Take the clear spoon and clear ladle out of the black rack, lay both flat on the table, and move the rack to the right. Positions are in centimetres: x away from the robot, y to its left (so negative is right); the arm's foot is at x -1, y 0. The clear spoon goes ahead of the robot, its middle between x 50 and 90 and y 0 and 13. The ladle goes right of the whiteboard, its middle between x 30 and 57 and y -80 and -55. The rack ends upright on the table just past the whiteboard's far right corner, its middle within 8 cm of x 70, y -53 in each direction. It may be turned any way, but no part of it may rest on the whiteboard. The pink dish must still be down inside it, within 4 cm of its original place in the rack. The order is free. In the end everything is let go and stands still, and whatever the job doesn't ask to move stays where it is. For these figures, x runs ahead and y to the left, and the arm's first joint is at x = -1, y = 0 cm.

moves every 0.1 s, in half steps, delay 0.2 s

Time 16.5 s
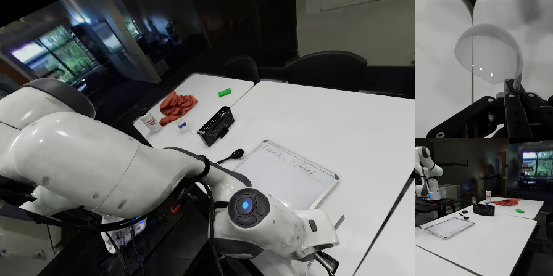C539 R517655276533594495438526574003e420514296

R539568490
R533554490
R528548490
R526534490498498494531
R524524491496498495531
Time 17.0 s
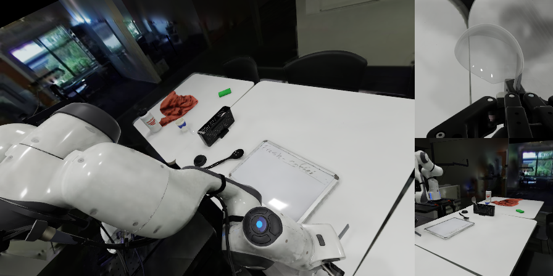C539 R520667275534594495438526574003e425525293

R522516492497498497529
R520512490497498497520
R518512491497498497511
R516512492
R517514494
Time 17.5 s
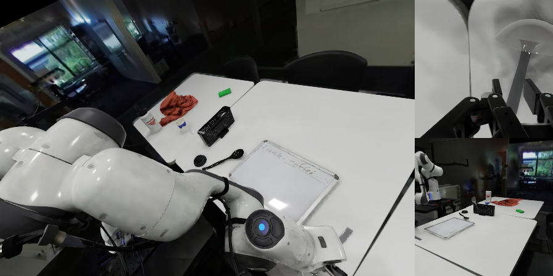C539 R521668275534594495439526575034e426527293

R517514494
R517514494
R517514494
R515514494
R513512495
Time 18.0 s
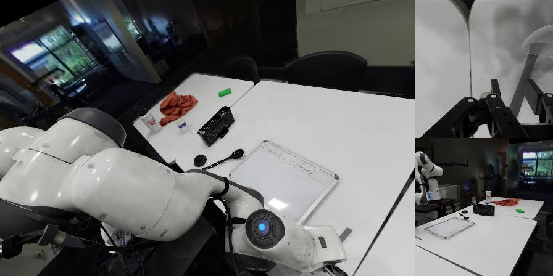C539 R521668274535594495439526574034e426527293

R511510496
R509506497
R507504497
R506502498
R506502498
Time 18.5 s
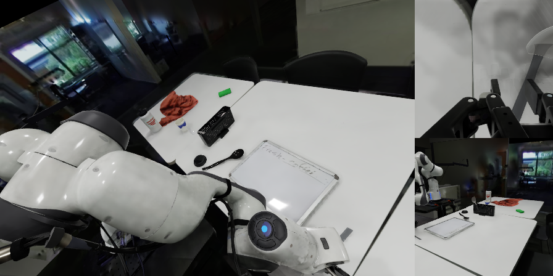C539 R522669274535594495438527574034e426529293

R506502498
R506502498
R506502498
R506502498
R504504499
R504504499
R501502497
hold
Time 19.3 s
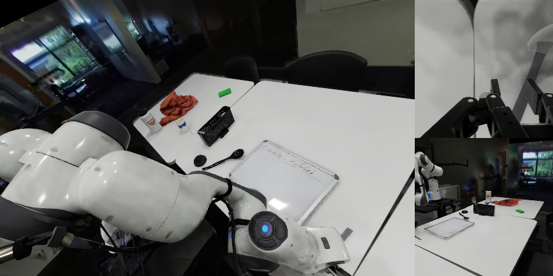C539 R523669274535593495438527574034e426529293

hold
hold
hold
hold
hold
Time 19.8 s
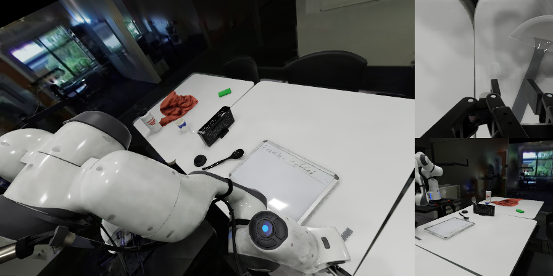C539 R523670274536593495438528574034e427529293

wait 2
R499478503
R499456503
R498416505
R495378510
R476346534501502508500
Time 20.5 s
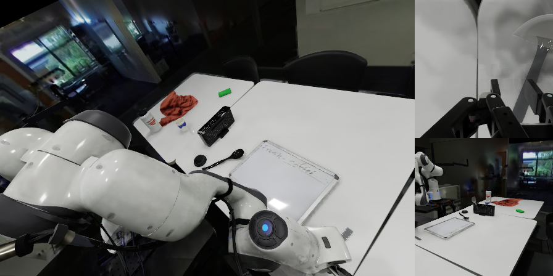C539 R525667273537593494439529573034e426526295

R453330558503504514500
R420348600502510523507
R393372631502514529507
R372410654501518532510
R361436660500522534500
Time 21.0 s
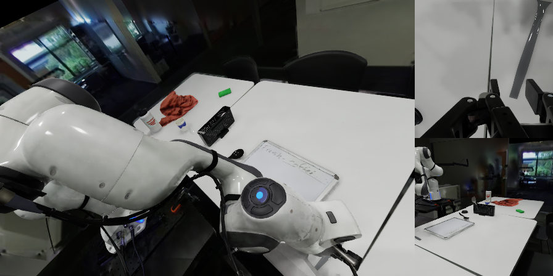C539 R524642283533594493438527574041e419509303

R357452655498524535509
R359458648496524536505
R364456640495524534509
R367454637495522532505
R370452634495522532509
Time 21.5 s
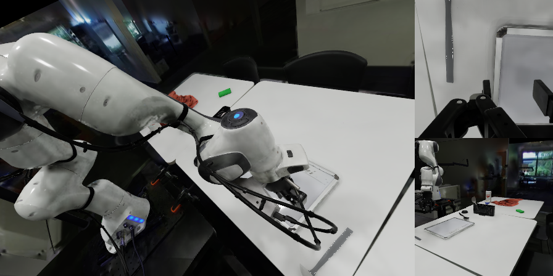C539 R506634315513599491442515580050e410494321

R372452633493522533506
R376454636495522532509
R378454637494522530505
R380454636494522530508
R382454636492522531505
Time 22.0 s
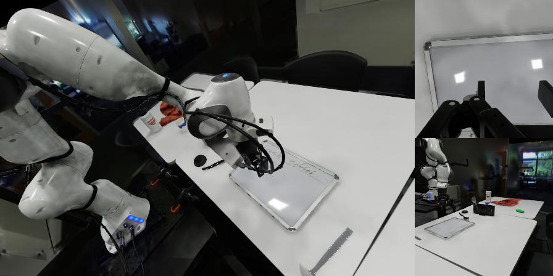C539 R487627344493599489449506586065e402488332

R386454634492522531509
R395454635492522531505
R398454634492522531509
R401456635490522531505
R403462634491522529509
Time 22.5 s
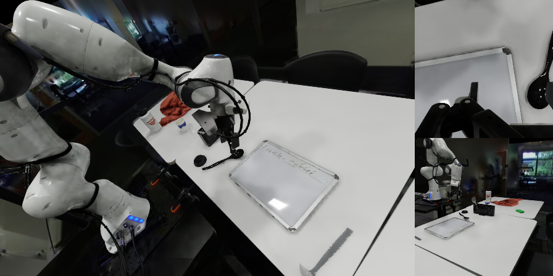C539 R467621374474596489458499591074e398486339

R403470636491520527505
R403484636490518525506
R403492636489516523500
R402502632491514521500
R403510630492512518500
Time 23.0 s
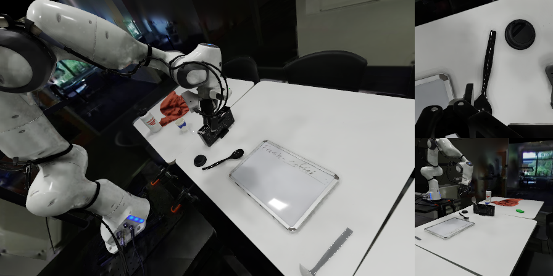C539 R448616402459591491468494595086e397488347

R411514616490510514500
R419516603491508510500
R433516583492506507500
R445516570493506505500
R462514553494506502500
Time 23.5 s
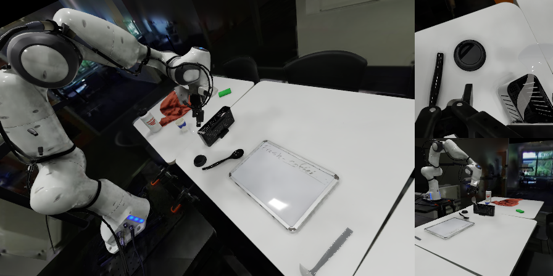C539 R430619426452587492471493596086e398493356

R474510539494506500500
R487506522494506500500
R496500508494506500500
R503498501496504500500
R503496497496504500500
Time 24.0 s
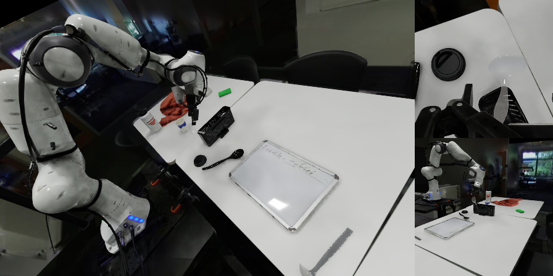C539 R424622434451587491472494596086e399495361

R502496495496504500500
R502496495496504500500
R502496495496504500500
R502496495496504500500
R502496495496504500500
R500496496496504500500
R500496496
R500496494
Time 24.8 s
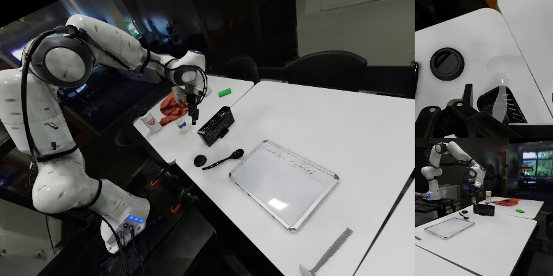C539 R424622435451587491472494596086e399496361

R500496494
R502496493
R493510494
R484522497
R473540497
R464556496
R460562491
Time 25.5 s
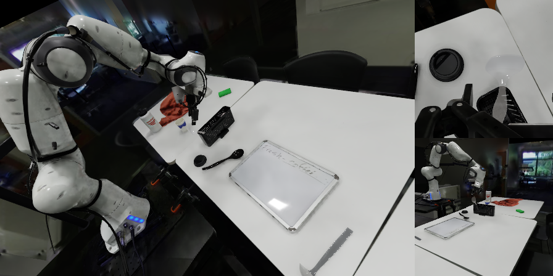C539 R423624435451587491473494596086e399496362

R459564487
R461556487
R465546487
R470536488
R475528490
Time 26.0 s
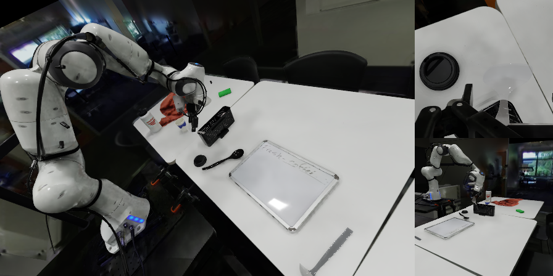C539 R417635435450586491473495596086e401500364

R479520491
R484514491
R486506492497502499460
R488502492498502501460
R491500493498502501460
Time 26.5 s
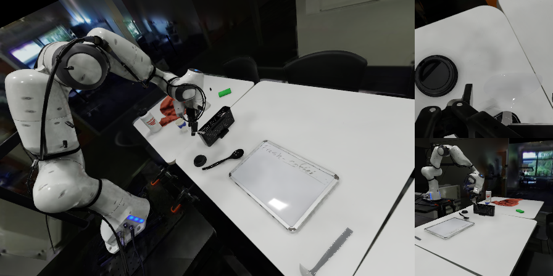C539 R415640434450586491473495596083e402501365

R491498493497502499460
R491498493497502499460
R491498493497500499460
R491498493497500499460
R491498493497500499460
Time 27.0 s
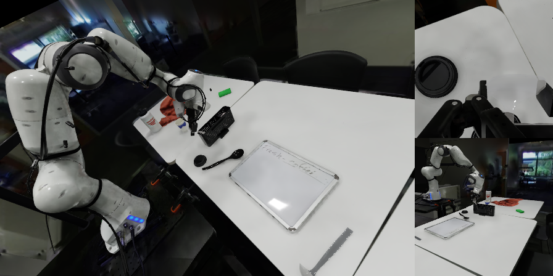C539 R414640434450586491473495596057e402501366

R491498493
R491498493
R493498492
R493498492
R489486487
R486474484
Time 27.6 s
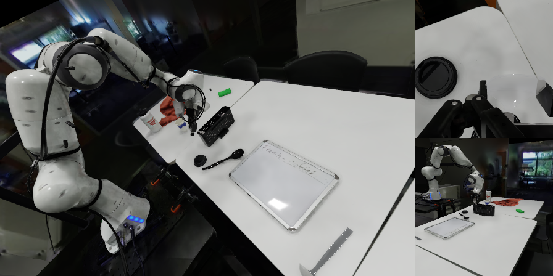C539 R414640435450586490473495596057e401500365

R482444481
R482418479
R484388480
R487370481
R489372483
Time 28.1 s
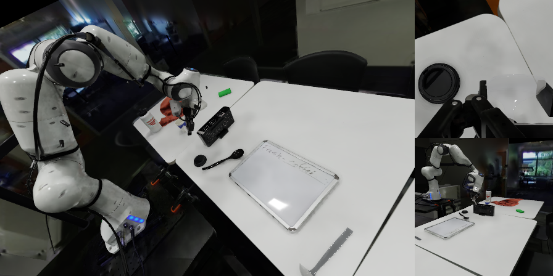C539 R411633433451587489473497596057e397496363

R492382484
R494406483
R494426485
R498454488
R498472490502502506490
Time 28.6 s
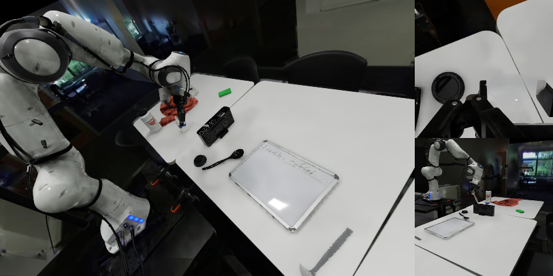C539 R410614432453587489472497596057e389488357

R499484492502502506490
R498488494502502506490
R500486496
R501486497
R501484497
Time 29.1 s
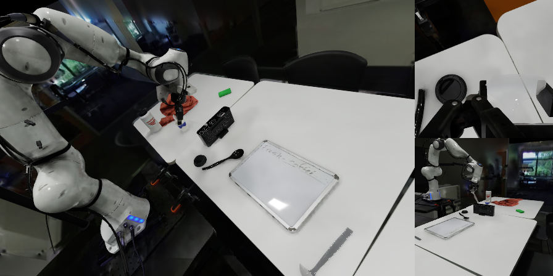C539 R409613431452587489473497596057e387486355

R502484499
R502484499
R502484499
R501484497
R501484497
R501486497
R501488497
R501488497
R501488497
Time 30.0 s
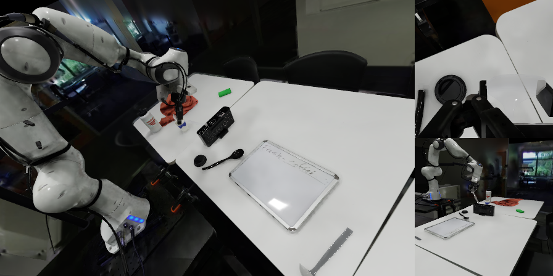C539 R409612431452587490474497596057e387486355

R501488497
R501488497
R501488497
R501490497
R502492499
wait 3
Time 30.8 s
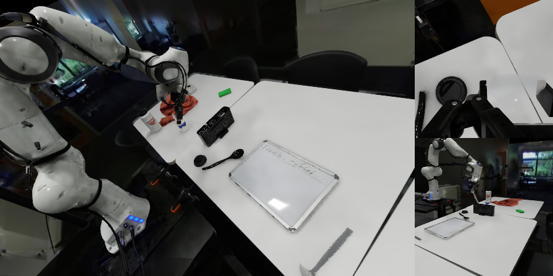C539 R409611430451587490474496597057e387485354

hold
hold
hold
hold
hold
hold
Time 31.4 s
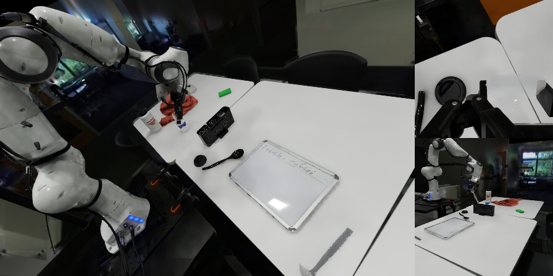C539 R409610430451586490473496596057e387485354

R518502504503494497490
R537502508507486495490
R569502513511474489490
R598506517513466484490
R629512520516454481490
R650516523519448478490
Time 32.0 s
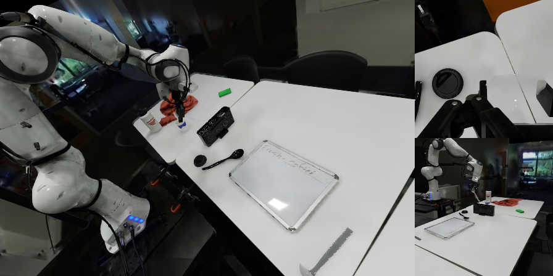C539 R415609432454589491464491593057e389486354

R662524529523444476490
R666532534523442475490
R666542539524440474490
R665550543524438474490
R662558546526438473490
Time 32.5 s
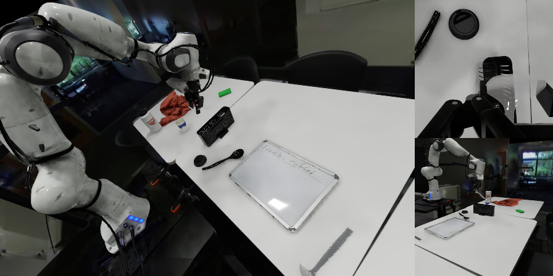C539 R442609435470595493434485574057e396491356

R663564548526438471490
R664574550526438471490
R662580551526438471490
R659594554524440474490
R656606557524440474490
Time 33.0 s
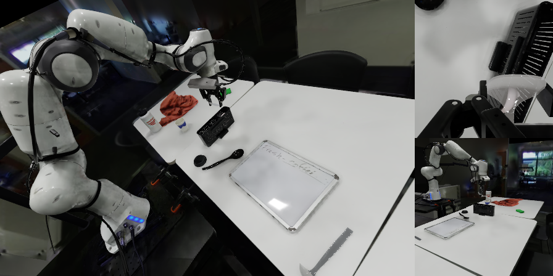C539 R469617441486599502410486540057e407502359

R644628560523446475490
R629646561521450477490
R601660559518460480490
R581666557515468484490
R557656551510478488490
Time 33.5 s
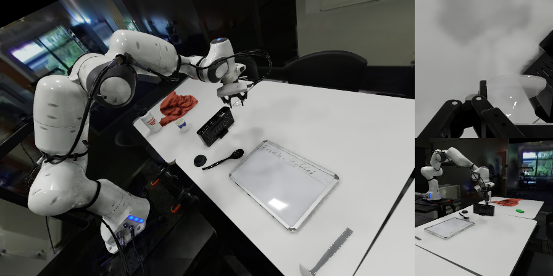C539 R492636447496599513400495508057e418520362

R541642547507486489490
R530618540505490490490
R521600535503494490490
R516582530500494489490
R514570525500496489490
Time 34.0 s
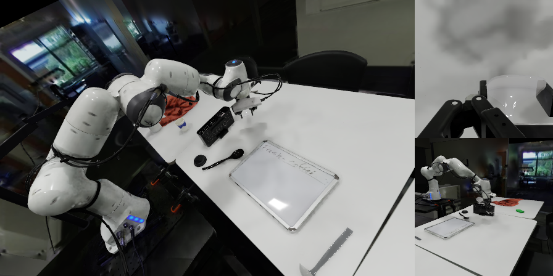C539 R498659451496598517400496500057e425540366

R512560521498496490490
R513554517498496490490
R512542515498496490515
R511534511498496490515
R509526512498496490515
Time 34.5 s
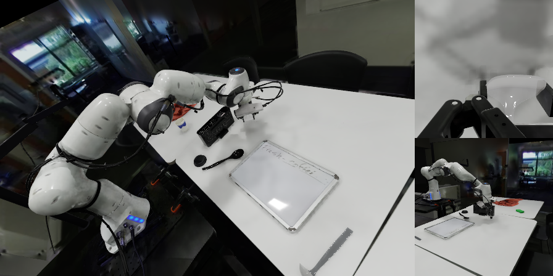C539 R498667453496598518400496500057e425548368

R508524510498496490510
R506522511497496491500
R505524509497496491500
R503524509497496491500
R503524509497496491500
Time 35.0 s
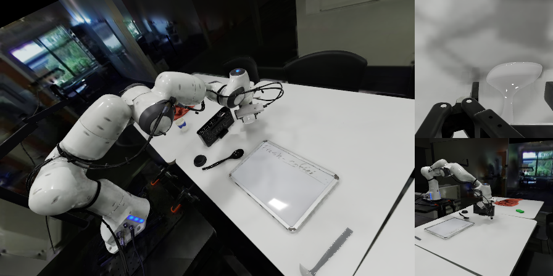C539 R499667453497598519400497500072e425550368

R503524507497496491500
R505524507497496491500
R505524507497496491500
R505524507497496491500
R505524507497496491500
R505524507497496491500
R503522507497496493500
R502516506
R503508503
R506502500
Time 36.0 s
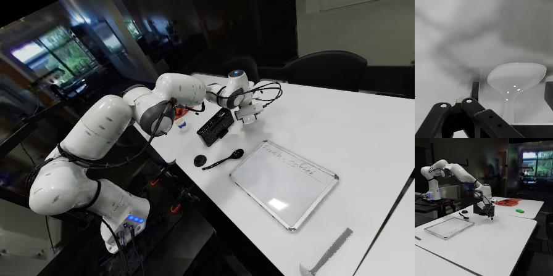C539 R499670454499598518400500497072e424551369

R507498497
R506498498
hold
hold
hold
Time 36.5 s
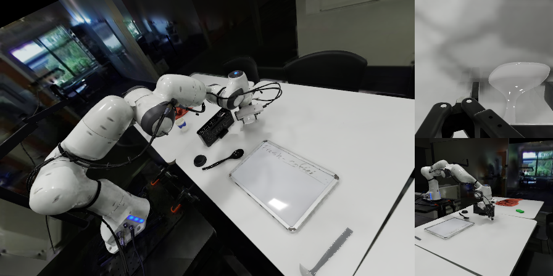C539 R500670455500598518400500497072e424551369

R501480497
R501460497
R499422496
R495388493
R485350488
R473326480496504506500
R437322474498516507495
R406330471503528507495
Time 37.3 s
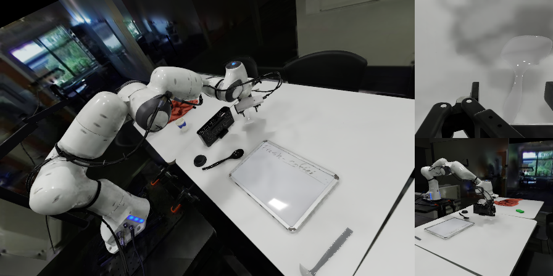C539 R504653458504598519400505497072e422541368

R359378471508544505489
R326422473512556504493
R305466468514562503487
R297492465513568501492
R306498459513568500487
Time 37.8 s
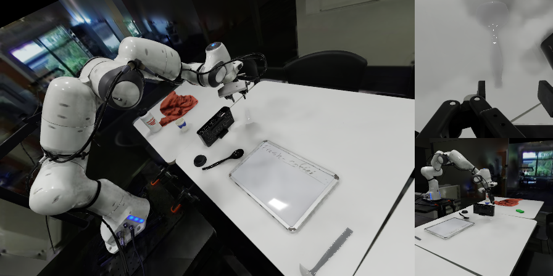C539 R488631462511596525402505521059e414517366

R318496459515570499493
R338488460515564499489
R356484462513560500495
R380482464511552500493
R398484466511546500500
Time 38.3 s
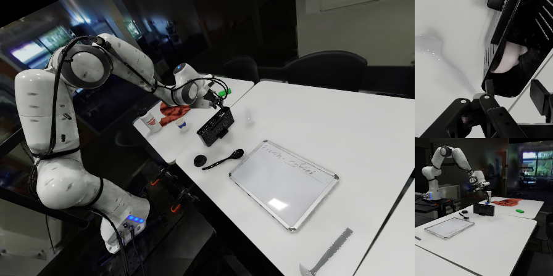C539 R458634463524593528418504556040e395503373

R422486467509536501495
R438490465507530502500
R461492465503520503500
R477492466501514504500
R486492467502510506500
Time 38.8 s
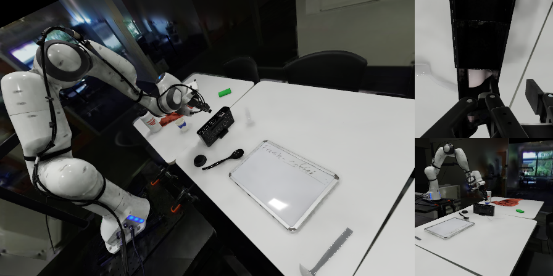C539 R444633463531591528430503571035e380499379

R490492467502510506500
R487494471500508506500
R485494471500506506500
R483494472500506506500
R483494472500506506500
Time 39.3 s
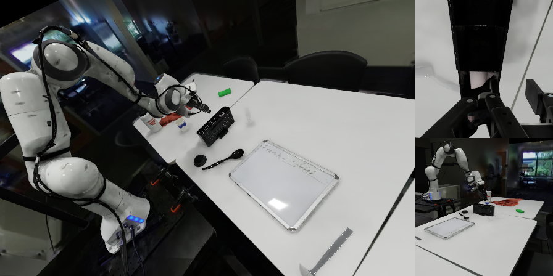C539 R445633462532591528431502572035e378498380

R483494472500506506500
R483496472500506506500
R483496472500506506500
R485496476500504504500
R487496481500504504500
R487496483
R487496483
R487498483
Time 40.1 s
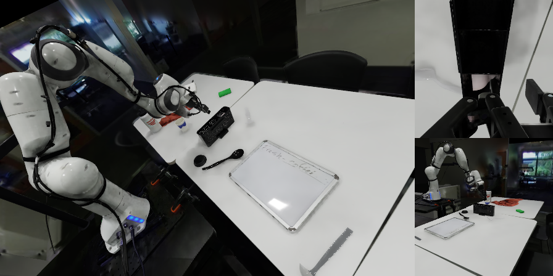C539 R444633460532591527432502573035e378498379

R487498483
R487498483
R487498483
R487498483
R489496487
R490496491
R492498496
R493500498
R496502500
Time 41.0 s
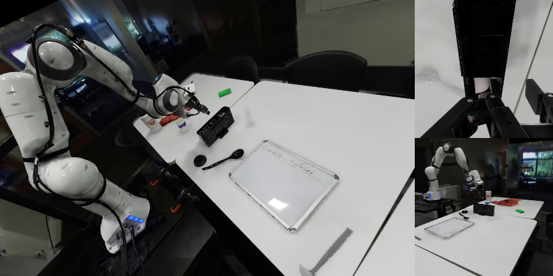C539 R443632458531591527433501574035e377497378

R496502501
R496502501
R496500501
R496500501
R496500501
R496502501
R496502501
R496502501
hold
R500516504502500499500
R502530506
R507550506503500497500
R511568511504500494500
R513580512504500494500
R514584516504500494500
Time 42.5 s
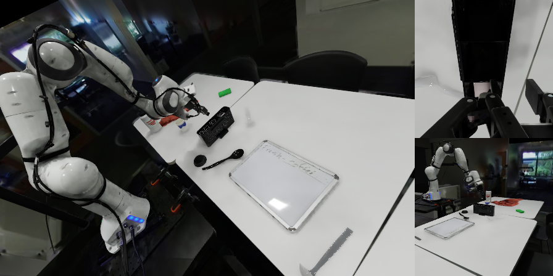C539 R442635458531591527433500574035e378498379

R518576519
R521568522
R520556525
R520548525
R517538523
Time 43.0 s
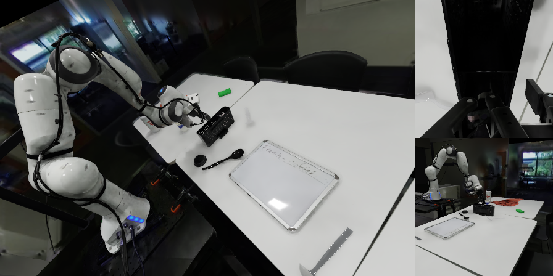C539 R442647457532591528433501574035e379505385

R517532522
R513524519503500497465
R513520517502500499465
R513516517502500499467
R510516515502500499477
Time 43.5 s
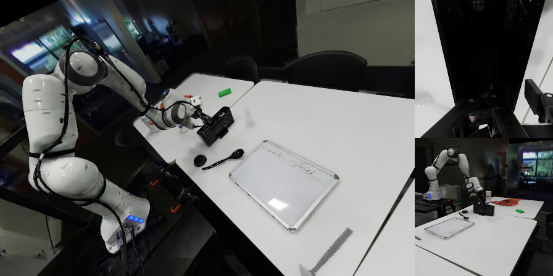C539 R443650458532590528433501574023e380509388

R512516515502500499486
R511516513502500499495
R511516513
R511516513
R511516513
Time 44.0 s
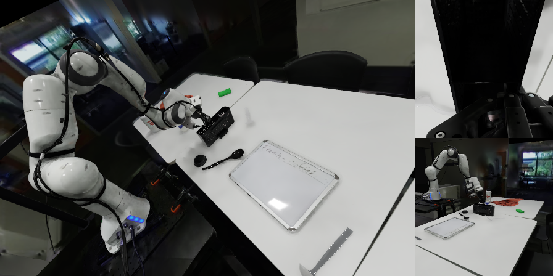C539 R443650459532590528433501574003e380509388

R511516513
R511516511
R507516508
R505516502
R502504499
R499490498
R499464496
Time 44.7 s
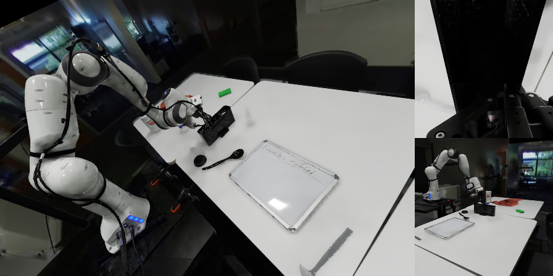C539 R444650460533590529433500574003e380509388

R496438495
R495414493
R495396491
R493396486
R490406478
R488432474
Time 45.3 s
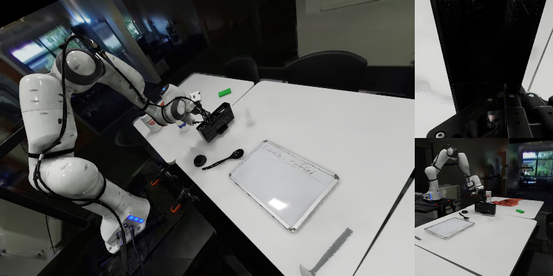C539 R445642463533590530434499575003e380506386

R488452474495496498497
R489468476495494498497
R490474480495494498497
R493474481495494498497
R494472483497494497497
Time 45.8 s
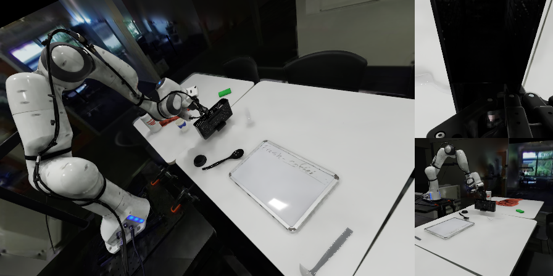C539 R444637461533590530435498576003e378501382

R494472485497494497497
R494472485497494497497
R494470485497494497497
R494470485497494497497
R495470487497494497497
R495470487497494497497
R495470487497494497497
R506466470497494497497
R517460455497494497497
R537454428497496497497
R556450409
R576448384
